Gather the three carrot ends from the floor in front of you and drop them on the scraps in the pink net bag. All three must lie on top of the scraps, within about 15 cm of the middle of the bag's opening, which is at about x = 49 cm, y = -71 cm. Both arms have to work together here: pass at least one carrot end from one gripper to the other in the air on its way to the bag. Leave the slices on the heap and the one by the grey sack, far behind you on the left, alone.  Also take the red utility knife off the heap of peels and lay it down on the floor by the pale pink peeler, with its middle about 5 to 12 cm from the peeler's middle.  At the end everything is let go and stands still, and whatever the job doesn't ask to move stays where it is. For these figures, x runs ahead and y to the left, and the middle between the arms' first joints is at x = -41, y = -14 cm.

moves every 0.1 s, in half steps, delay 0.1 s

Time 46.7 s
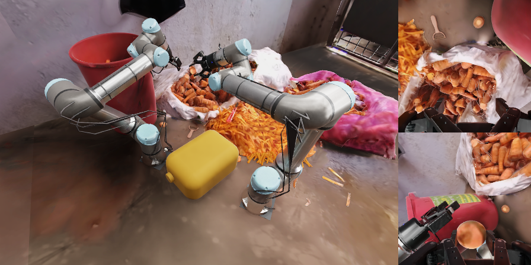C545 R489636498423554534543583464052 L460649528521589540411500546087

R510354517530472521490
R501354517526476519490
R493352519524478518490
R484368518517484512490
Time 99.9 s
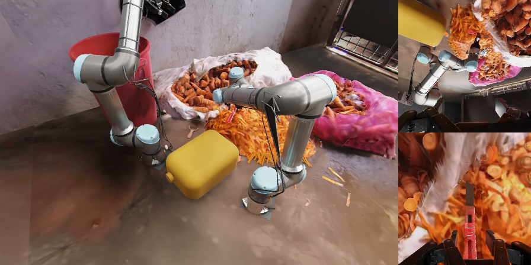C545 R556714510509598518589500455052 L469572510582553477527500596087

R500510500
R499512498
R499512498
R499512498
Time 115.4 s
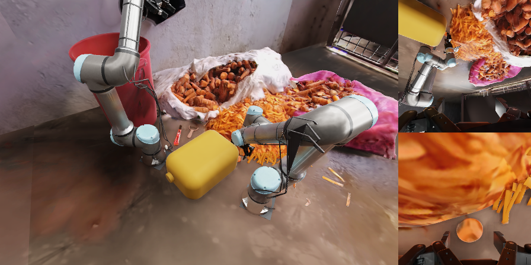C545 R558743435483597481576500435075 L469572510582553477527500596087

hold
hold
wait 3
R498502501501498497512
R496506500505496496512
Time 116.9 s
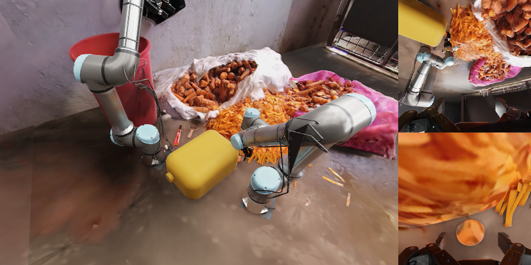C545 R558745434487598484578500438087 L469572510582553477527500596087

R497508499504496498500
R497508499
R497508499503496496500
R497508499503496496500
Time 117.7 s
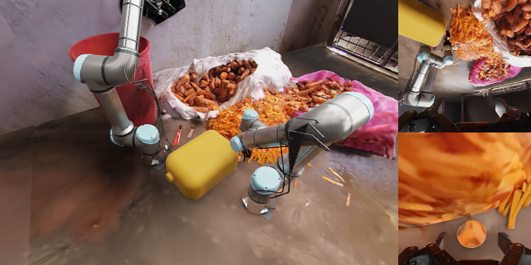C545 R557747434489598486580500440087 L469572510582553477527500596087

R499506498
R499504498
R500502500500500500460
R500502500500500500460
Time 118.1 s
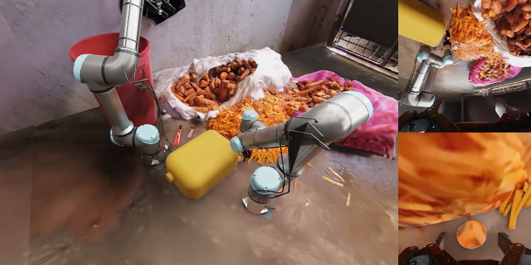C545 R557748434490598486580500440087 L469572510582553477527500596087

R500502500500500500460
hold
R500500500500500500460
R500500500500500500460
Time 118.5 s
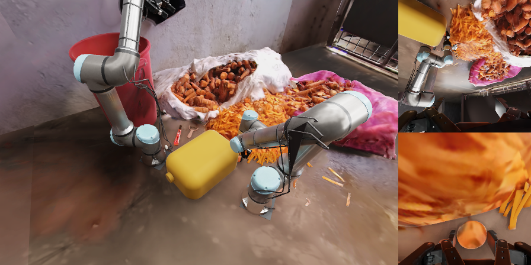C545 R557748434490598486580500440055 L469572510582553477527500596087

R500498500500500500460
R500498500500500500460
R502476499500500500460
R503454501
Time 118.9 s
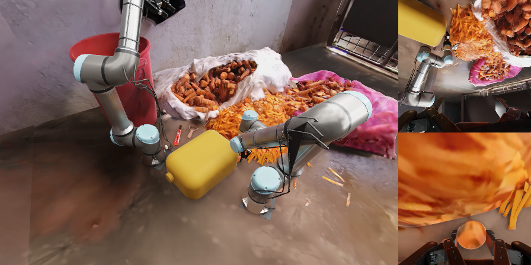C545 R557748434490598486580500440052 L469572510582553477527500596087

R508416503
R511386506
R518384505502504499490
R521392503502506499490
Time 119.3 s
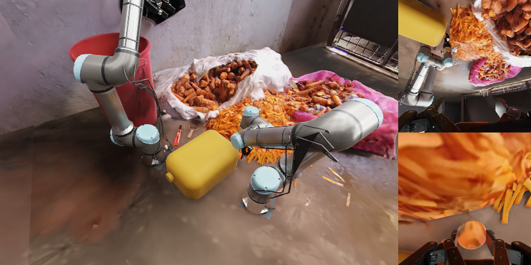C545 R558740434490598486580500440052 L469572510582553477527500596087

R518422500
R513450500
R509472500
R504486500
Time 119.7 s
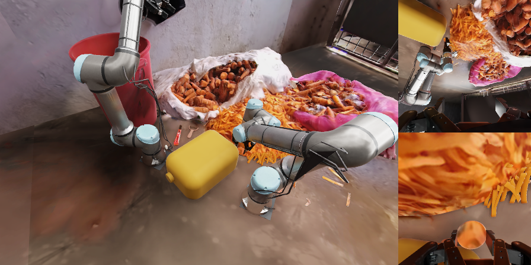C545 R560729434490599486579500439052 L469572510582553477527500596087

R503492501
R501496502
hold
hold
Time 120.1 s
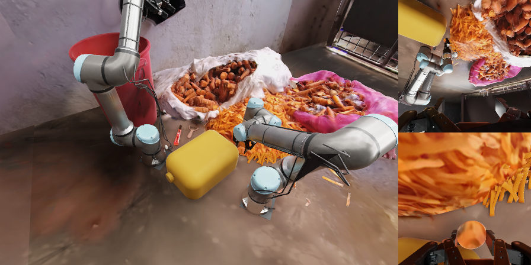C545 R560728434490599487579500438052 L469572510582553477527500596087

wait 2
R499498503
R499490516503502501490
R499476536503504501490
R498460563503508501490
R500442590504512503490
R505428619505516502490
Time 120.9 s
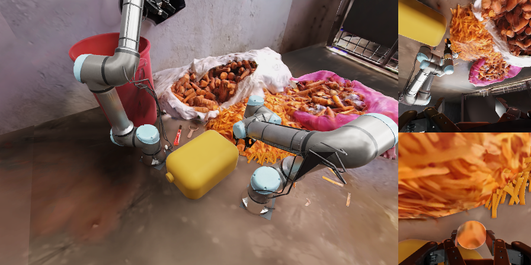C545 R560725439489599488578501437052 L469572510582553477527500596087

R514416648505518502490
R526406675507522501490
R544398698507524501490
R565394719507528501490
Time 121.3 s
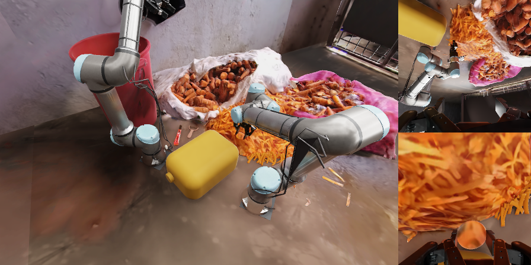C545 R561715455487599491573503431052 L469572510582553477527500596087

R590394736509530500490
R577420685507524501490
R601424693507524501490
R629428700509526500490
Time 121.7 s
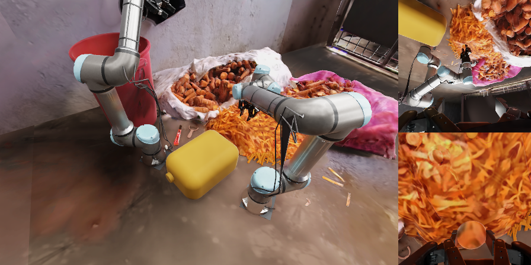C545 R570703481486599496564506423052 L469572510582553477527500596087

R666428718509530500490
R640446673508524498490
R670450677508528498490
R701456676508528498490
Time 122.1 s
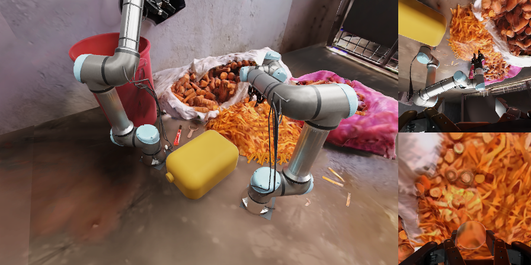C545 R586695505486599501555509417052 L469572510582553477527500596087

R665468637505524497490
R702470640507526497490
R735478635507528497490
R692484605505522497490
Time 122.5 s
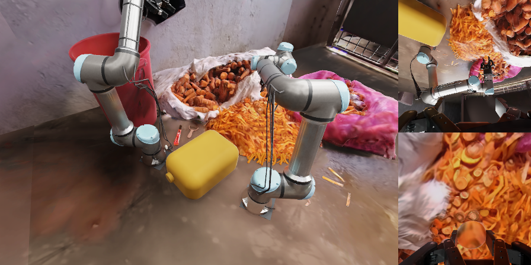C545 R608690524487599506546511412052 L469572510582553477527500596087

R727490599507524497490
R755498588507526497490
R707502565505522497490
R737508555505524496490
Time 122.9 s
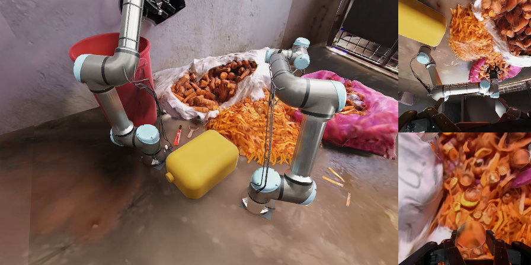C545 R635688537490599510536513408052 L469572510582553477527500596087

R756514537506526495490
R706514525505520496490
R726520512505522496490
R736526496505522496490
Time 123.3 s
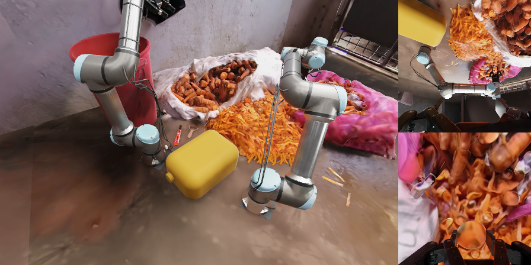C545 R663689543493599513527515405052 L469572510582553477527500596087

R752532482505524496490
R698526480505518496490
R695530469503518496490
R682532459503516496490
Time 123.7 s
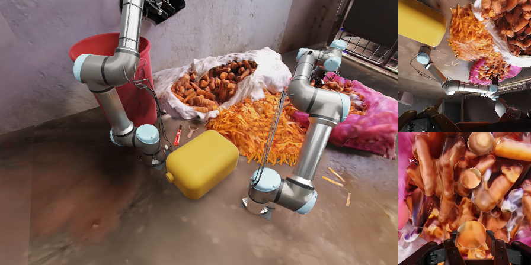C545 R690691542496599516519517403052 L469572510582553477527500596087

R677532453503516496490
R662532451503516496490
R635528455503514496490
R598522465501510497490
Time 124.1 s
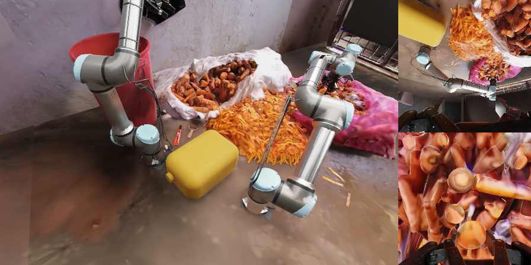C545 R711695537498598518512518402052 L469572510582553477527500596087

R562516476501506497490
R535512486
R516508492
R508506498
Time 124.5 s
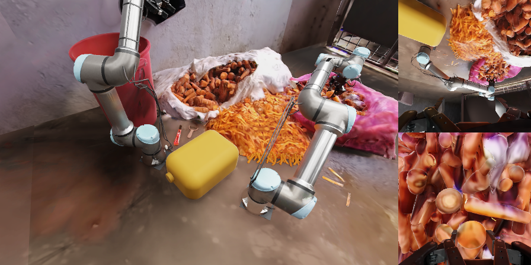C545 R721696533500598518509518402052 L469572510582553477527500596087

R504504500
R502504499
hold
hold
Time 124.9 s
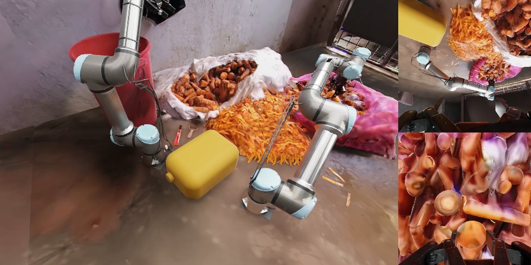C545 R722697533500598518509518402052 L469572510582553477527500596087

hold
hold
R498502501498500501529
R498500501498500501529
R498500501500500500529
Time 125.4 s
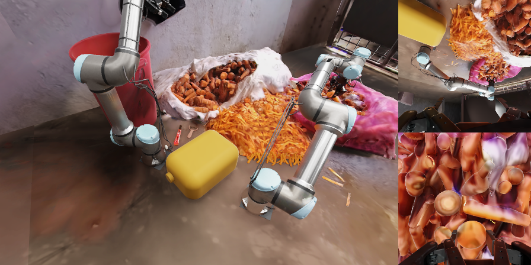C545 R722697533500598518509518402052 L469572510582553477527500596087

R498498501500500500529
R492484493500500500522
R484472485500500500507
R470442470
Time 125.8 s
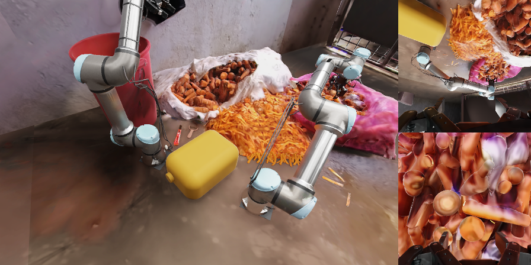C545 R722697533500598518509517402080 L469572510582553477527500596087

R457418456
R450402446
R445394439
R450406446
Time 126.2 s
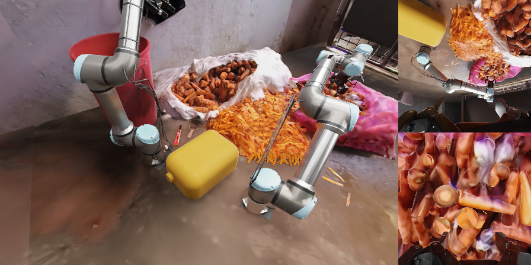C545 R717689528500598517509517402080 L469572510582553477527500596087

R458420453
R470444468
R482464480
R489478490
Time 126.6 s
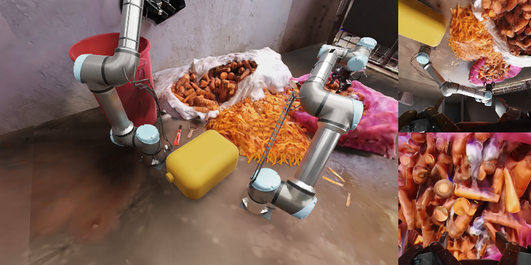C545 R712680522500598518509517402080 L469572510582553477527500596087

R493486494
R496492497
R497494499
R497496499
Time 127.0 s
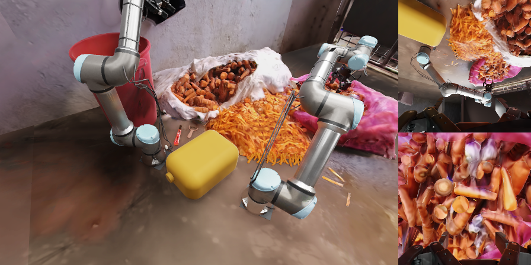C545 R711678521500598518509517402080 L469572510582553477527500596087

hold
hold
hold
hold
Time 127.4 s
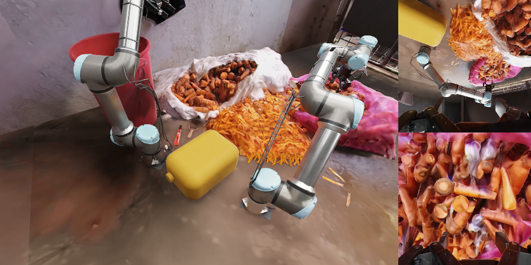C545 R711678521500598518509518402080 L469572510582553477527500596087

hold
hold
hold
hold
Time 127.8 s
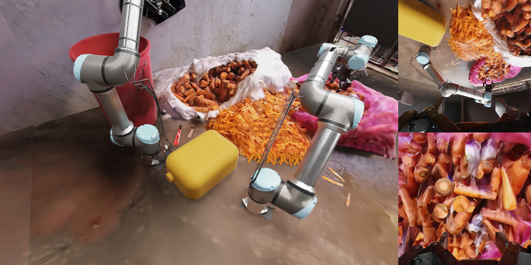C545 R711677521500598518509518402080 L469572510582553477527500596087

hold
hold
hold
hold
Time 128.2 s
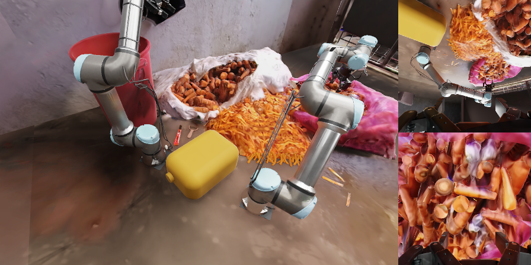C545 R711677521500598518509518402080 L469572510582553477527500596087

hold
hold
hold
hold
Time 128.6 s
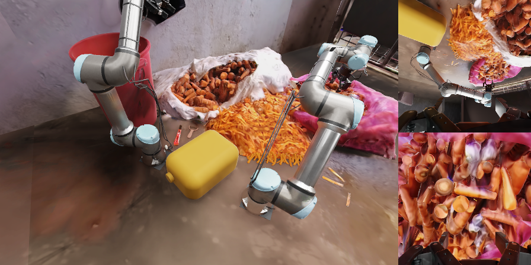C545 R711677521500598518509518402080 L469572510582553477527500596087

done
